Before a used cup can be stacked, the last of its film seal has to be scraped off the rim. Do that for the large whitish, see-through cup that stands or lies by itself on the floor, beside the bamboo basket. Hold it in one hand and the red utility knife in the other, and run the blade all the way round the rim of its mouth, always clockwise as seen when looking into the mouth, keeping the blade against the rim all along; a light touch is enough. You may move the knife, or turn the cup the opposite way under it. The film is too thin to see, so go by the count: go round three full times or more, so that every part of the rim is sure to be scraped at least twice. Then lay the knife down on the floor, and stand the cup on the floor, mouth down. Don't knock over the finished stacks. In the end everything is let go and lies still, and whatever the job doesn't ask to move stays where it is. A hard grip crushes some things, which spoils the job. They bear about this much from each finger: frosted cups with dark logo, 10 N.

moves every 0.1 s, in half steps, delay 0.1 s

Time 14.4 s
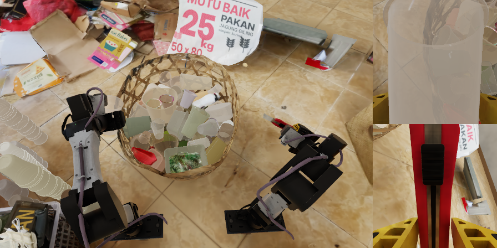C557 R597697372483533593548421537030 L425676369504573568599488507077

R445428543536462502500 L632414490504544502500
R444434542533460501500 L635424486503546500500
R444438539530460501500 L632426483502544499500
R445440536527460500500 L634430482500544497500
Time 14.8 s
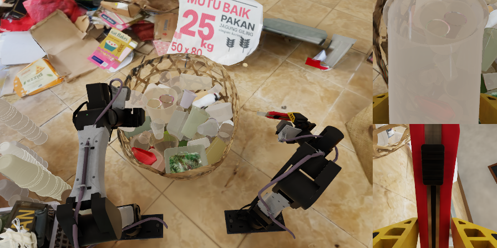C557 R589684378467512593535410525030 L447667367520576562598487483077

R445440536525462497500 L634434482499544496500
R444442535524462496500 L634442479498544494500
R443444533524464493500 L636444475497544492500
R443450530521466492500 L637446472497544492500
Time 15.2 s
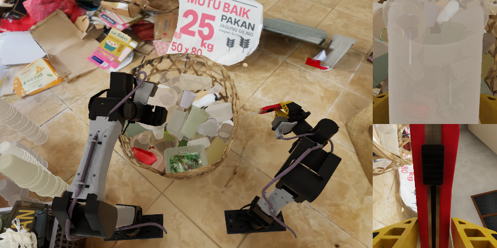C557 R579673382449498586522403511030 L469660364536578551590485459077

R445456529519470492500 L637448470497544492500
R444464522519476492500 L625450473499540491500
R444468515522482490500 L613452477499536491500
R449482511514490495500 L594456481501528492500
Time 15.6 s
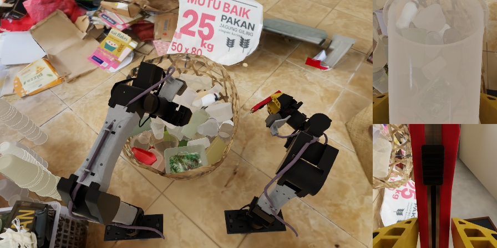C557 R568664383434491575511401497029 L490655361549579537577482438077

R455496509507498500500 L581462483503524493500
R465502505500500503500 L559466483503518493500
R474504501 L547468487504514495500
R489500505500506503500 L528472488504510495500
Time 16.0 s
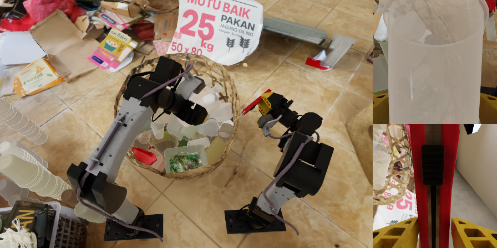C557 R560663382429490570508400495029 L502653360555578531568480429077

R497502510500506503500 L518476487502506496500
R502502513498508504500 L509478489
R504502512499508506500 L510478490
R504500512501508504500 L510478490
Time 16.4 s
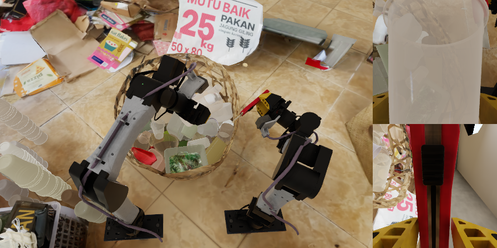C557 R559663382429491570508400495029 L504652359556578530567480428077

R504500512501506504500 L510478490
R504502512498506504500 L506482491
R504504509498504504500 L504490495
R503504508 L500494497
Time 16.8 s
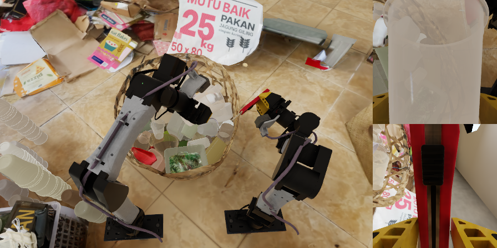C557 R559663382431490571509401494029 L505650359557577529565480427077

R503504505 L500494497
R501504502 L500496497
R501504502
hold
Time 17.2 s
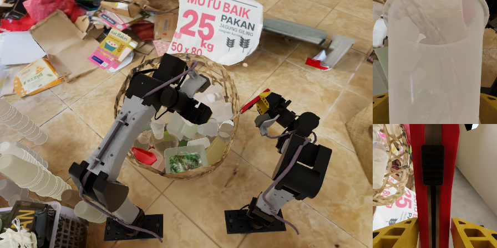C557 R559663383432489572509401494029 L505649358557577529565480427077

hold
hold
hold
hold
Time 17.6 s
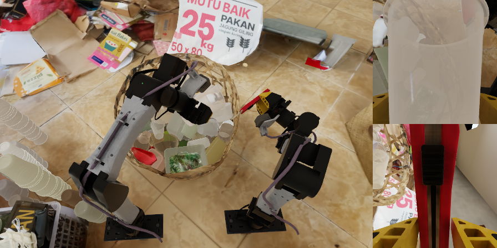C557 R559664383432489572510401495029 L505649358557577529565479427077

R501484519501506504500
R503468539501514509500
R491466557493518517500
R484466565487522524500
R467474547482522527500
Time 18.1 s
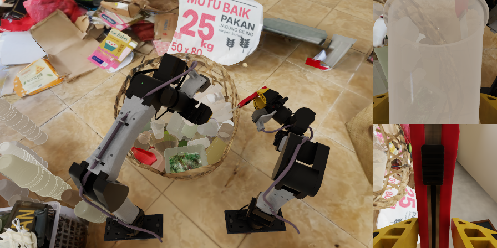C557 R557664388435490575517401501029 L505649358557577529565479427077

R457476530481522528500
R456470507484520523500
R457476491488518521500
R463486479492514513500
